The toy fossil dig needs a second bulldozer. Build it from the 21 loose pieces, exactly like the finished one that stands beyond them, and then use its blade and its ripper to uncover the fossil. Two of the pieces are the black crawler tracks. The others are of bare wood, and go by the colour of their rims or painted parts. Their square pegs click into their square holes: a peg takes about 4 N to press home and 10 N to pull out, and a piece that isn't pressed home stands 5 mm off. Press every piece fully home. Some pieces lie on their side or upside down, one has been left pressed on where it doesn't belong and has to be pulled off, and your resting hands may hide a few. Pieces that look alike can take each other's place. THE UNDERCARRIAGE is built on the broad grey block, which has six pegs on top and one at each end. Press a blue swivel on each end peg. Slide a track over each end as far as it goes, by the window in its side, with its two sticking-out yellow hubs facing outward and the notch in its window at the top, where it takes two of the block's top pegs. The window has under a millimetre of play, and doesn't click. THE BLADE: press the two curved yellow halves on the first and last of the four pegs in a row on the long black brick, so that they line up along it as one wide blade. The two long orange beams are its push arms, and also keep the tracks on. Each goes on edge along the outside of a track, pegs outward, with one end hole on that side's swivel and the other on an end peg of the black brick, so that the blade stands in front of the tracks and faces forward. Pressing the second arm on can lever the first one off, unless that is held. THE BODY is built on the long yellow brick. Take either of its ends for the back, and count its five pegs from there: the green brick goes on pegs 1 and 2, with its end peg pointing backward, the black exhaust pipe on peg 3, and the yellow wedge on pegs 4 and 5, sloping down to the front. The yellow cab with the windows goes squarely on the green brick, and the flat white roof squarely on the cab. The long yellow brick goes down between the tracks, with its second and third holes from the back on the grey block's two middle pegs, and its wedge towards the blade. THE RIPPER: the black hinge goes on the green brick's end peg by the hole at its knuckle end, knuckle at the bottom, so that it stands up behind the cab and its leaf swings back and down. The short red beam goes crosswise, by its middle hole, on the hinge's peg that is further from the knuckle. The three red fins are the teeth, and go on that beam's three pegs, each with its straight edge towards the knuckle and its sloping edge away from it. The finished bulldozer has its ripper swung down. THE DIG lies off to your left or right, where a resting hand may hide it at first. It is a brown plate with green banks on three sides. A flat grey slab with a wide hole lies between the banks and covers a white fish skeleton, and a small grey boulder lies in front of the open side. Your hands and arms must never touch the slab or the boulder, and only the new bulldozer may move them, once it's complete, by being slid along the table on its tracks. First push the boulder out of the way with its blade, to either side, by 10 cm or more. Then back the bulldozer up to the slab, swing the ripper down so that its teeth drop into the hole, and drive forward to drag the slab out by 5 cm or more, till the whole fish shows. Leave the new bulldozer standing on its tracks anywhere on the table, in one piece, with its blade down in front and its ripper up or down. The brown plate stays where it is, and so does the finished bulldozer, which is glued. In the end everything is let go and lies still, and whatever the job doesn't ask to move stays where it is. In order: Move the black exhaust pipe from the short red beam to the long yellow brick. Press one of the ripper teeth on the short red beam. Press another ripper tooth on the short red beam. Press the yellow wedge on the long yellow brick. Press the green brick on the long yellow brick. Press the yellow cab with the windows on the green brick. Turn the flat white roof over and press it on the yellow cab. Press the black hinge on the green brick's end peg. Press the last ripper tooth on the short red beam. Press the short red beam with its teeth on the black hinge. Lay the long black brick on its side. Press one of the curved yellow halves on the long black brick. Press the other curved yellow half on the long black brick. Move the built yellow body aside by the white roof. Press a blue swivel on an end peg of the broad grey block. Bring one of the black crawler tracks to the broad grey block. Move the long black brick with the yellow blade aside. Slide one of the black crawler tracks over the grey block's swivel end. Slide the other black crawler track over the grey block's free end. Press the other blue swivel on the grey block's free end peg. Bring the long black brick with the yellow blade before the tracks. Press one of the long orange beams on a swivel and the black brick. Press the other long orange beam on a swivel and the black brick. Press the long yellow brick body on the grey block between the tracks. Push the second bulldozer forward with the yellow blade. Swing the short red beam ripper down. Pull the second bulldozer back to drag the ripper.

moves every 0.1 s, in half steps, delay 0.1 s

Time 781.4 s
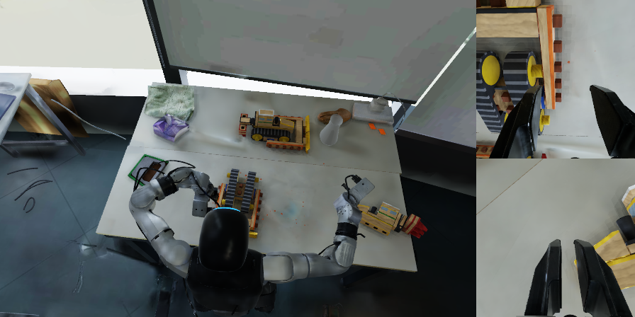C560 R615756361557568546560504420009e574720296 L475752354511599509403509521040e430700332

R499516492496510501500
R497512497
R497506499e496514501
R497510497e497514499
R497508497
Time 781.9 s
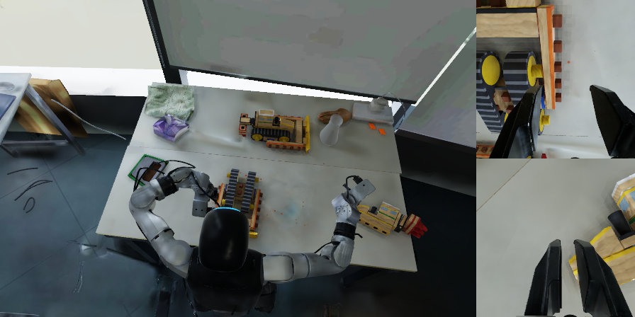C560 R615758360560568541554503416009e573722297 L475752354511599509403509521040e430700332

R497504497
R495506497
R495508497
R495508497
R495508497
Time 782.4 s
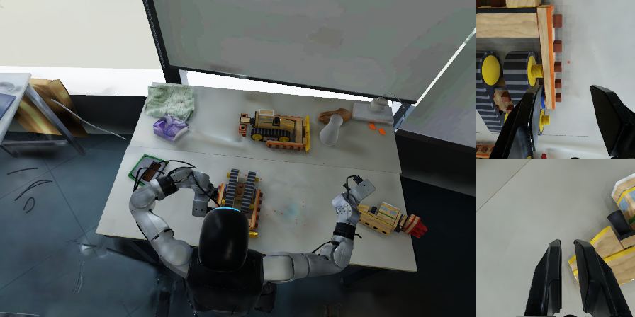C560 R616757360561568541554503416009e573724298 L475752354511599509403509521040e430700332

R495508497
R495508497
R495508497
R493508498
R495508497e491528505
R494506500e478552517
R497504499e466562532
R506494494498498494500e463552541
R510494491496498493500e460540544
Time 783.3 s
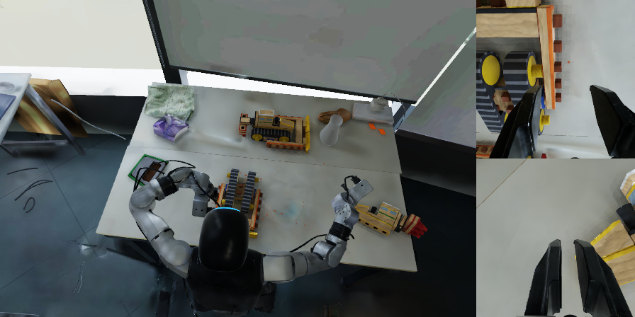C560 R614759361558569542555505416009e569731301 L475752354511599509403509521040e430700332

R507496489494498494500
R506498487494500494500
R501498496496496495500
R494500506499494496500
R492500507497494497500
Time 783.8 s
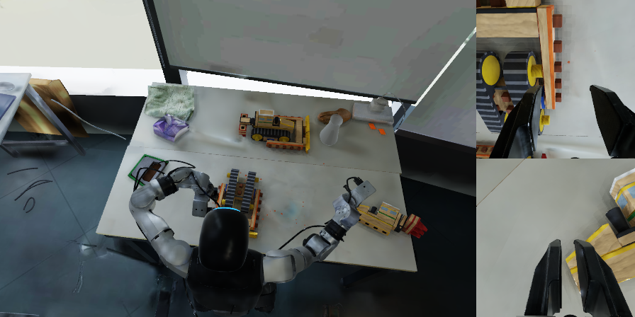C560 R616759359560569541553504416009e565736306 L475752354511599509403509521040e430700332

R494500506497494497500
R492500507497494497500
R492498507497494497500
R492500507497494497500
R492500507497494497500
R492498507499494496500
R492498507499494496500
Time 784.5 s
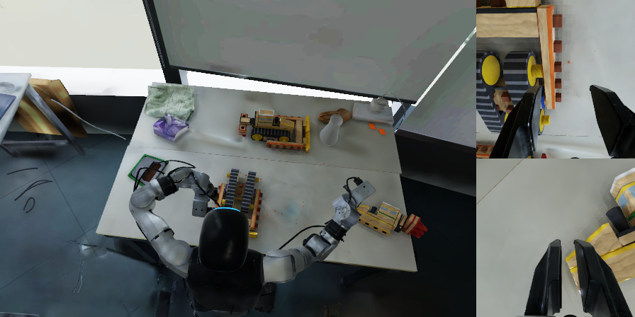C560 R616759359560569541554503416009e565736306 L475752354511599509403509521040e430700332

R492498507499494496500
R492498509499494498500
R492500509497494499500
R492502507
R494500506
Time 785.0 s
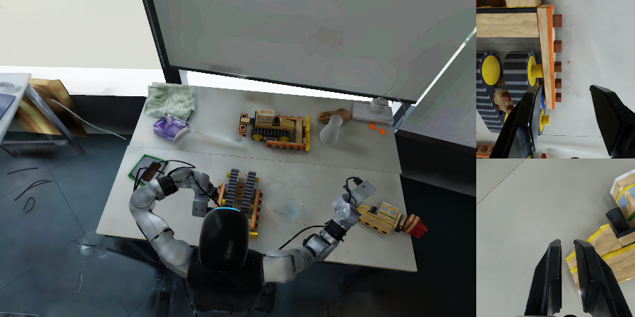C560 R616758359560569541554503416009e565735306 L475752354511599509403509521040e430700332

R495500504
R495500504
R511522515494496496500
R529544526491494492500
R536548526491496490500
R523542514493496492500
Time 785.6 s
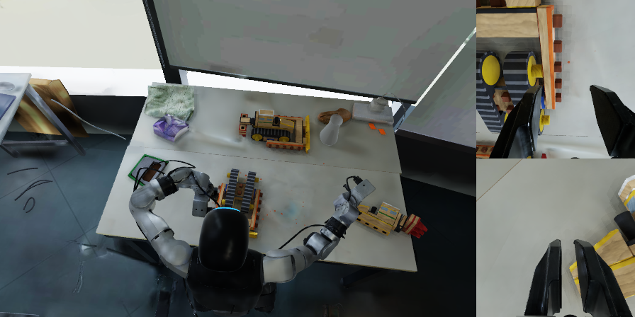C560 R618763362560569541555501417009e565734307 L475752354511599509403509521040e430700332

R508536504494496496500
R501524502
R497522503
R486514482497504499500
R476506457499510498500
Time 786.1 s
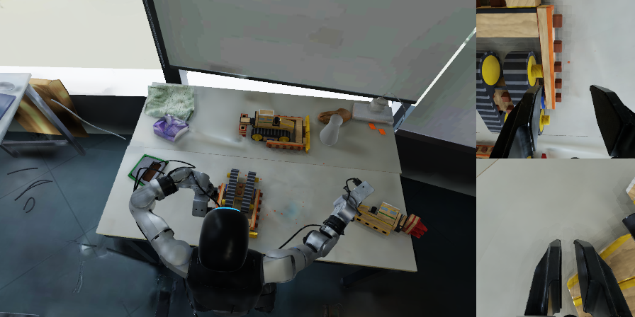C560 R620769362561568539555499417009e565734308 L475752354511599509403509521040e430700332

R468502445500514500500
R468504445496516501500
R471506448497516503500
R475506447496514501500
R478508444496514501500
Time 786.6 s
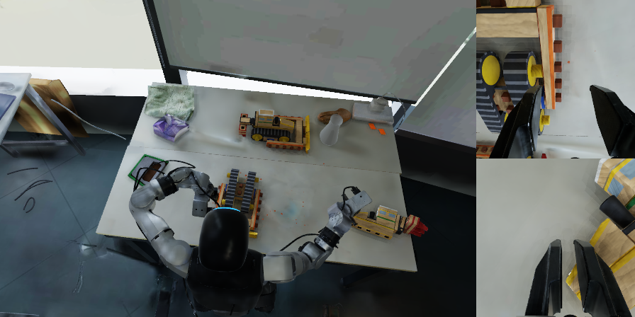C560 R617768351567567532543499410009e561742301 L475752354511599509403509521040e430700332

R482510443494516502500
R489498466494510502500
R494488489492502502500
R492466496494514500500
R490446495499528498500
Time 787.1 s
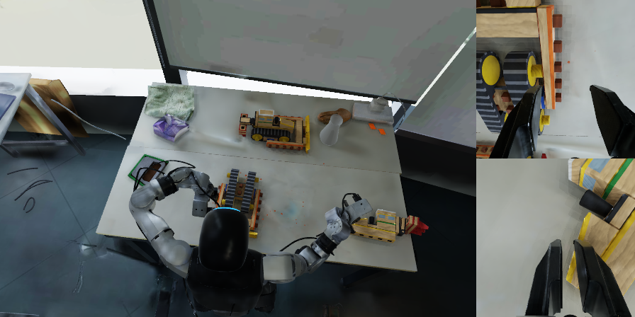C560 R615766343570567523533498406008e558746300 L475752354511599509403509521040e430700332

R487462487501536497540
R493486479499534496540
R495500478498532494540
R498498480499532492540
R498496492500520494528
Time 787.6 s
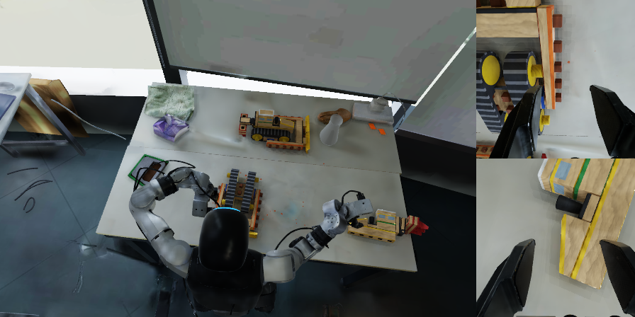C560 R614761339574567504506498400061e554746307 L475752354511599509403509521040e430700332

R497496497500518494512
R497500497500518494500
R495504497498518494500e477504520
R494506500498518494500e476502523
R495508497498520494500
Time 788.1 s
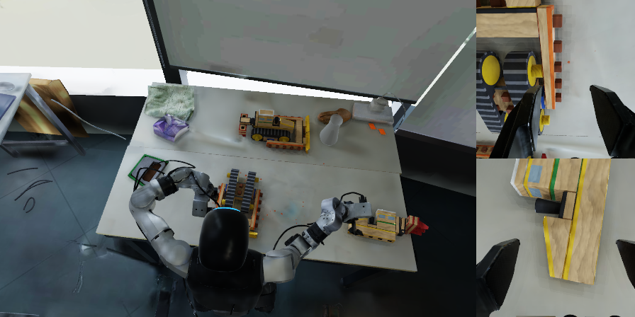C560 R614762336575566490488499401081e551747309 L475752354511599509403509521040e430700332

R499506496498518492500
R497500503498508494500
R497496509
R496494514499496496500
R496494514499494496500
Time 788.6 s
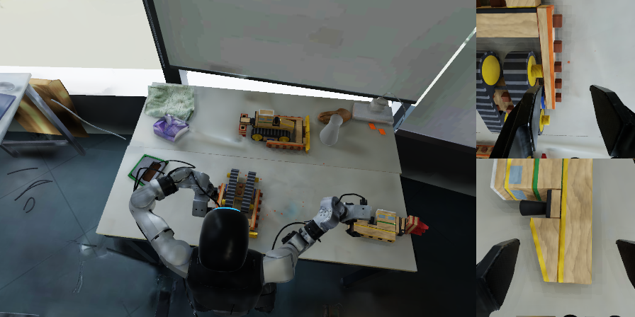C560 R614764333574565482476500403081e549747312 L475752354511599509403509521040e430700332

R496494514499494496500
R494494514499494496500
R494494514499494496500
R496494514499494496500
R496492514498494494500
R496492514498494494500
R496492514498494494500
R496492514499494496500
R496492514497494497500
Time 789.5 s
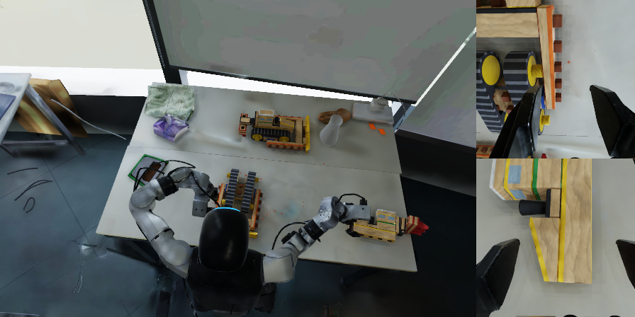C560 R614764333574565481475500403081e549747312 L475752354511599509403509521040e430700332

R497496524496498495500
R500498532496500493500
R512506524495500491500
R523512514496496493500
R522508510496496493500
R520508508496494495500
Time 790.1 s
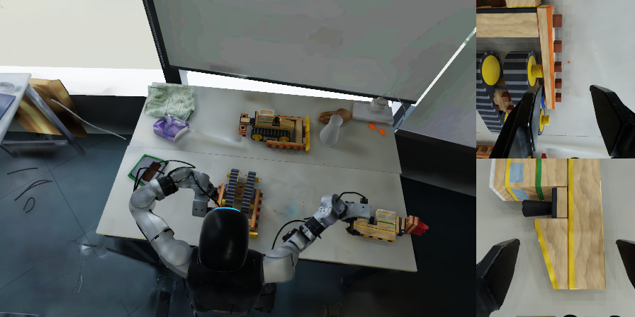C560 R617767335574564478472499404081e550745313 L475752354511599509403509521040e430700332

R515506508498494494500
R517504507498494494500
R513504506498494494500
R513502506496494495500
R513502506496494495500
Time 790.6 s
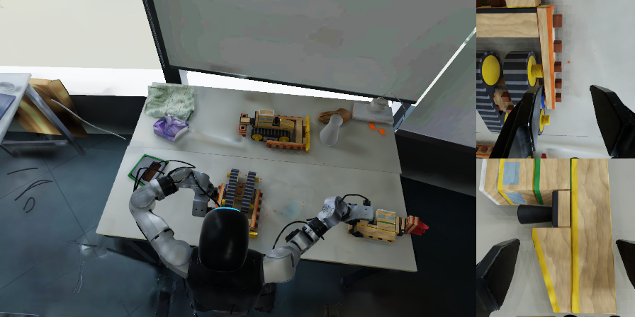C560 R620770334574564478472499404081e552744312 L475752354511599509403509521040e430700332

R513500506496496495500
R511498507498496494500
R509496510498496494500
R506492513498494494500
R504492511498494494500
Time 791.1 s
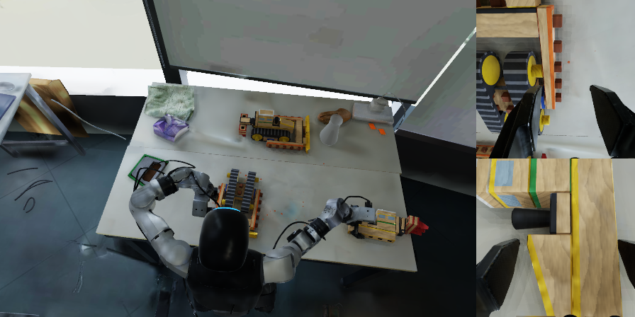C560 R622772334574564477472498404081e553744312 L475752354511599509403509521040e430700332

R502490512499494496460
R502488512498494494460
R501490510498494494460
R502490512498494494460
R502490512498494494460
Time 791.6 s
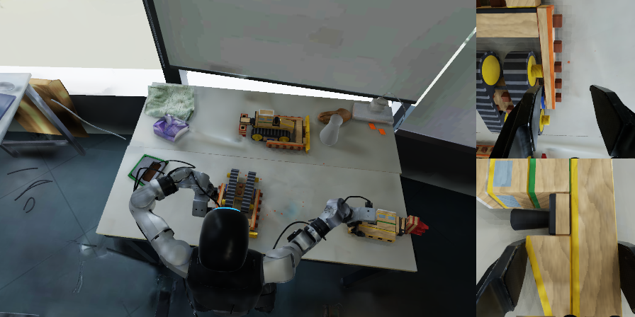C560 R622772333574564477472498404063e553743312 L475752354511599509403509521040e430700332

R500490513498494494460
R500490513498494494490
R500490513498494494490
R500490513498494494490
R500490513498494494490
R501490510499494496490
R502490508
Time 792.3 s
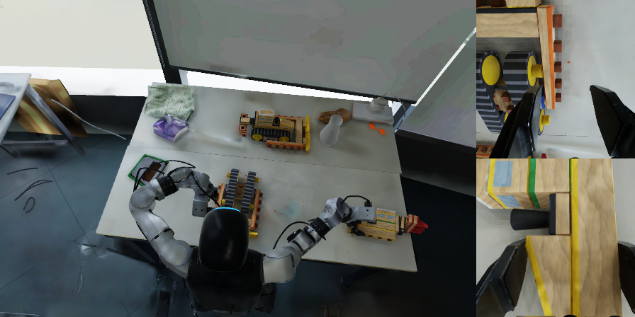C560 R622772334574563478474498404063e553744312 L475752354511599509403509521040e430700332

R503492503
R503492501
R503492503
R505492503
R504492501
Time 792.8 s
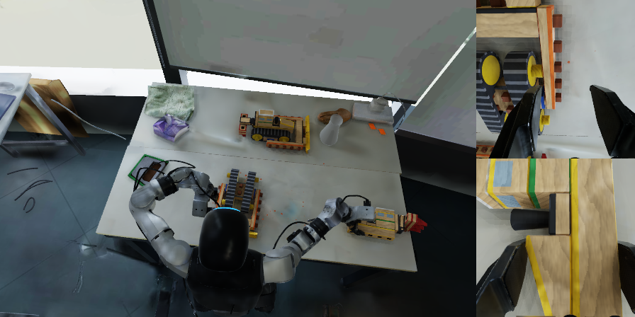C560 R622772335575563479475497403063e553744312 L475752354511599509403509521040e430700332

R504492501
R505492503
R505492503
R505492503
R504492501
R504492501
R503492501
R503492501
R499480504504498494490
R496468506510494491490
R488450508517486486490
R484436509522482484490
R489448510517486488490
R497466509510492493490
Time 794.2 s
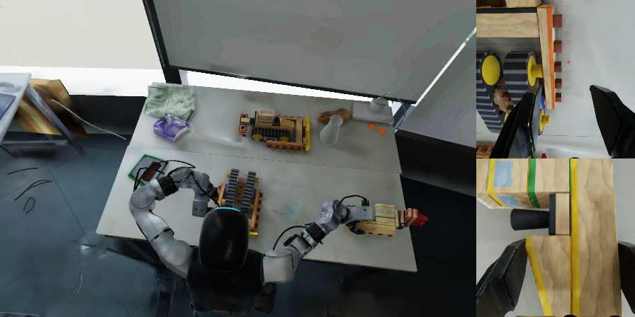C560 R619765336580559490483506402063e551747309 L475752354511599509403509521040e430700332

R501488502
R502494499
R502494499
R502496499
R502494499
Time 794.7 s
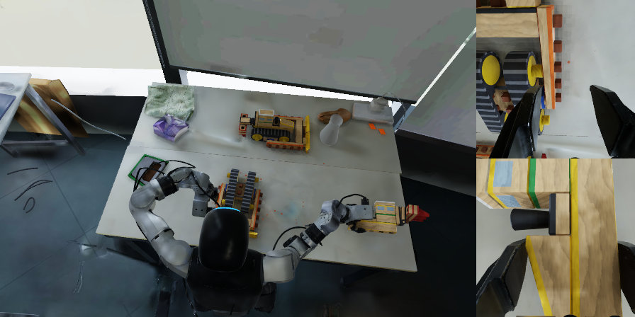C560 R619763336581558493485509402063e550748308 L475752354511599509403509521040e430700332

R502494499
R503494501
R503494501
R502494499
R502494499
R503494501
R487486513506486498490 L513492502511498488521
R474476523509470495490 L525484505522498476521
R462470531513460494490 L547468510528498470512
R459468534515458493490 L566456515529500472500
R465476528513468496490 L561460514522500478500
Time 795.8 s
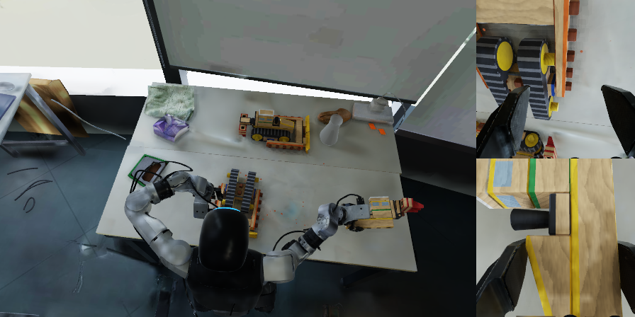C560 R615760339582556507501512401063e549750305 L479749355523595519404519521061e427700330

R468478525512472498490 L562460516520500479500
R466482526512472498490 L564458517520498479500
R462484525512470498490 L573452518522498478500
R474488517510480499490 L550464513516498484500
R472486517511480501490 L551466515516498484500
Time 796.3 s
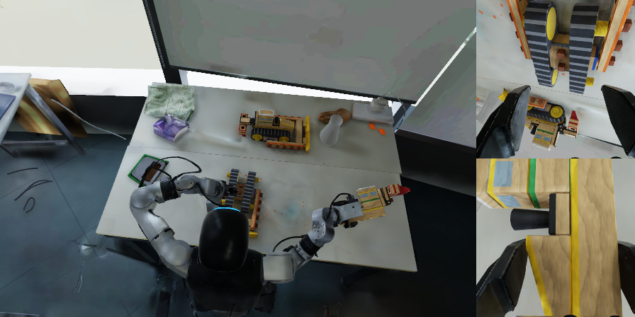C560 R608757344579554528522518404063e547753300 L493741357537587532408530524061e431699333

R466488519513476500490 L559464519517498482500
R457488522515472501490 L574456522522498478500
R469488516511480501490 L548466520516498484500
R466488519513478500490 L550468524518498484500
R462490519513474502490 L560468529521496481500
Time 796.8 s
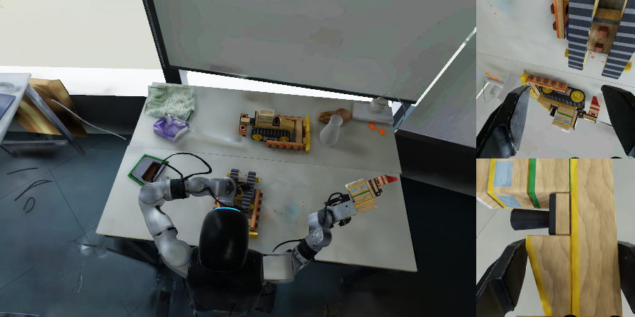C560 R601756348574552544537524410063e545754297 L505735360546579540411538527061e437700337

R455488523515472501490 L571466532524496477500e543520522
R442486529518466505490 L567476539529494472500e538534519
R434486530518462505490 L565486546531494467500
R422488533521456506490 L543488536526496475500
R421486534521456508490 L520488523517498488500
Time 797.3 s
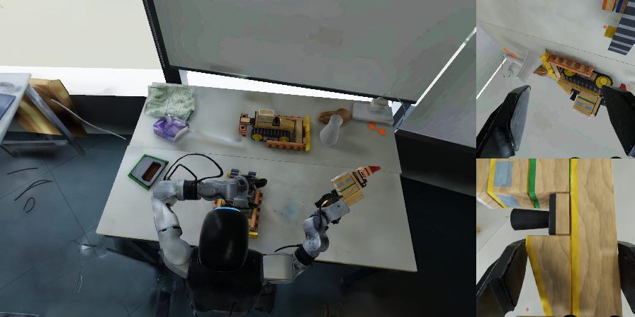C560 R590755353560548564555533423063e544756293 L519733365558563552419548532061e445705340

R417488535522454510490 L504488511509498495500
R416488533523454512490 L502492506
R416490531521456512490 L503492503
R417490529521456514490 L503494501
R417490529519456515490 L503494501
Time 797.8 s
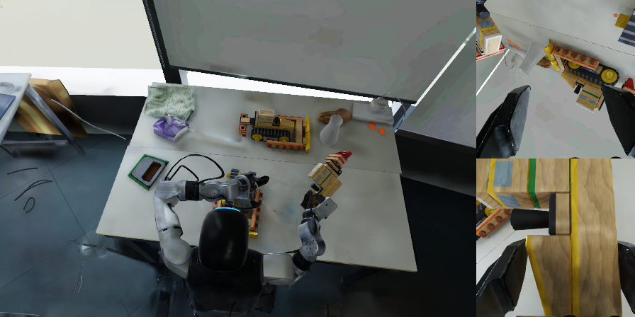C560 R573754360533542585573545449063e542757288 L520732368559559555420549533061e446706341

R416492527519456515490 L503494501
R418492524518456517490 L503494501
R421494521517458520490 L503494501
R426494519515458520490 L503496501
R426496519515458520490 L503496501
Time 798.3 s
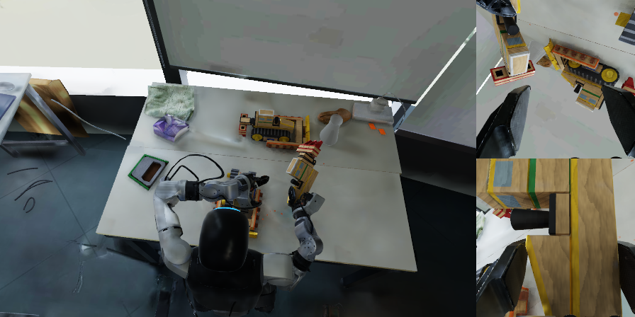C560 R556753365500533595579557480063e542757287 L520732368559559556420549533061e446706341

R428496517513458521490 L503496501
R432494516513460521490 L502496499
R456488512512474517490 L502496499
R463488510509478516490 L502496499
R467488509509478516490 L503496501
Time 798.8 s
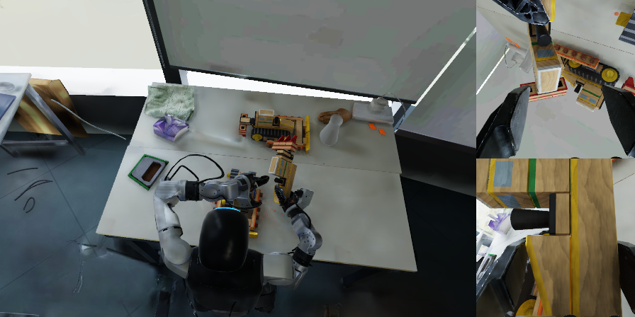C560 R542754369470526592575566506063e544756288 L520732368559558556420549534061e446706341

R463488508510476518490 L503496501
R475488506509484514490 L503496501
R481486506509488514490 L502496499
R485484505508488512490 L502496499
R483484506508488512490
